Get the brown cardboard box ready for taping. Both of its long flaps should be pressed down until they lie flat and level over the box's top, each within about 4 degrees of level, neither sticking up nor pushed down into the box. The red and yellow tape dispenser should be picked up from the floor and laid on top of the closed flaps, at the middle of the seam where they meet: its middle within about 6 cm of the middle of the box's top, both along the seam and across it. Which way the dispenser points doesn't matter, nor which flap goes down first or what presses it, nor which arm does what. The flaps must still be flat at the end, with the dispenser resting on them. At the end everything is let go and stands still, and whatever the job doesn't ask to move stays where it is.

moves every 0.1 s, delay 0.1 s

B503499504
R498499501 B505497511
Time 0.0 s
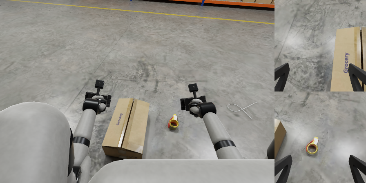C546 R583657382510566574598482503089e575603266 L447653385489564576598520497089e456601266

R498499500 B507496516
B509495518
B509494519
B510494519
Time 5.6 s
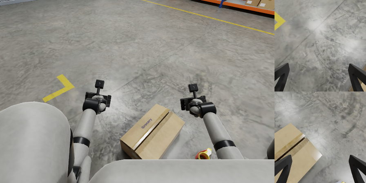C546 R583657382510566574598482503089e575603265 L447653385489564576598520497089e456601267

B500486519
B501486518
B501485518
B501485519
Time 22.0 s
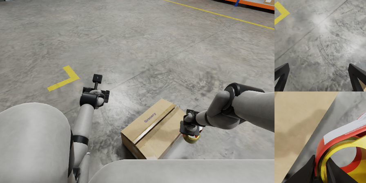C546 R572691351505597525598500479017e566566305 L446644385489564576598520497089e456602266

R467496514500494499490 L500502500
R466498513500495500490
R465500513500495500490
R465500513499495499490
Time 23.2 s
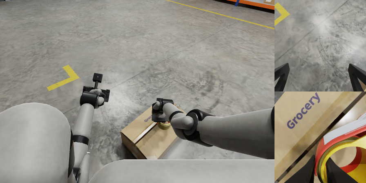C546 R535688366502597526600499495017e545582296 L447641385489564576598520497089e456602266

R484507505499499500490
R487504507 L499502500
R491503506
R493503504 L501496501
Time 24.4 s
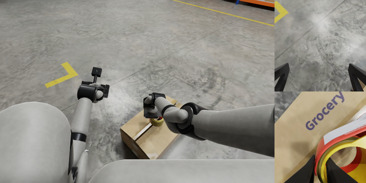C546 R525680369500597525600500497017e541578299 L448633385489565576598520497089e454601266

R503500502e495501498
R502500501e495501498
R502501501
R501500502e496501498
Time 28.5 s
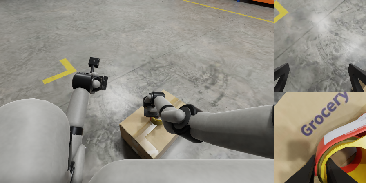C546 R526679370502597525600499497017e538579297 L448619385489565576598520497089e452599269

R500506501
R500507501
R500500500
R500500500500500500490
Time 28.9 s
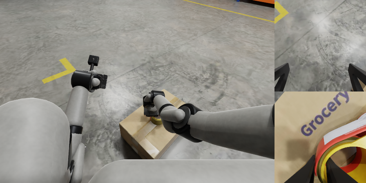C546 R526678370503597525600498497017e538578298 L448617385489564576598520497089e452598269

R500499499
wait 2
R501501499
R502501499
R501501499500500500530
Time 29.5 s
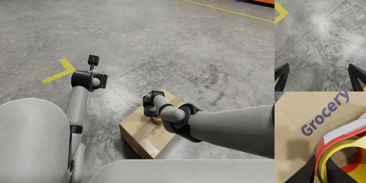C546 R526679370502597525600498497019e538578298 L448617385489564576598520497089e452599269

R500500500500500500530
R500499500500500500526
R500500500500500500506
hold
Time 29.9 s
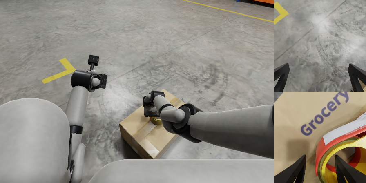C546 R526679370503597525600498498045e538578298 L448617385489564576598520497089e452598269

hold
hold
R500488500
R500476500
R500459499 L500498498
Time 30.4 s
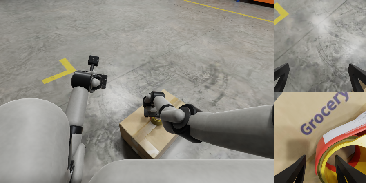C546 R525679370502597524600499498045e540573301 L447621385490564576598520497089e452600269

R500448499502500500500 L499496499
R504438493505500499500e529397540
R511436494504502496500e516412524 L499502500
R510453496504501497500e506441509 L501502499
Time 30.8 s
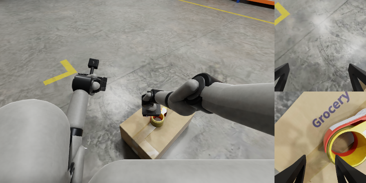C546 R524668365501597526600500498045e545559308 L446624385488564576598520498089e452599268

R507476500505500500500 L503500499
R504493496
R505497495
R503498499 L500505500
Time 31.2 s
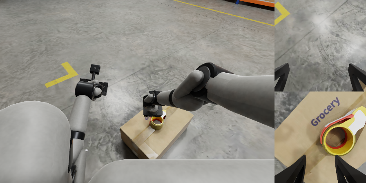C546 R524670365501596530600500497045e546554310 L446629385489564576598520497089e453601267

R502499500 L500508500
R502499501 L500507499
R502499501 L501503500
R502499500
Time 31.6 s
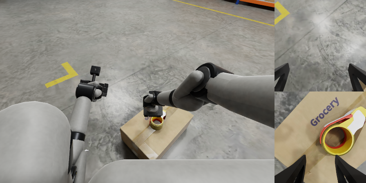C546 R525670366501595530600500497045e546554310 L446631385489564576598520497089e454601266

hold
hold
hold
hold
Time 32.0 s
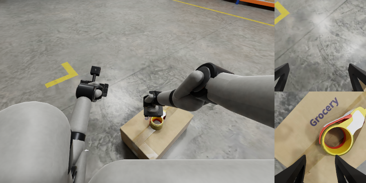C546 R525670366501595530600500497045e546554310 L447632385489564576598520497089e454601266

hold
hold
hold
hold
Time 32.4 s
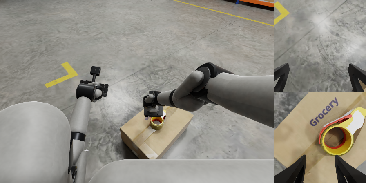C546 R525670366501595530600500497045e546554310 L447632385489564576598520497089e454601266

hold
hold
hold
hold
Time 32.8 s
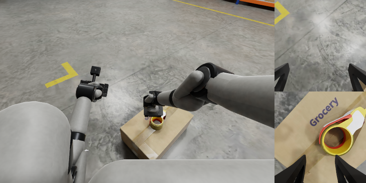C546 R525670366501595530600500497045e546554310 L447632385489564576598520497089e454601266

hold
hold
hold
hold
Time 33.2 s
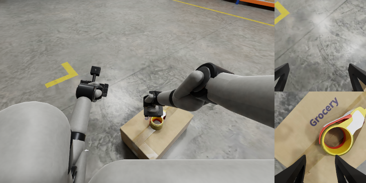C546 R525670366501595530600500497045e546554310 L447632385489564576598520497089e454601266

done
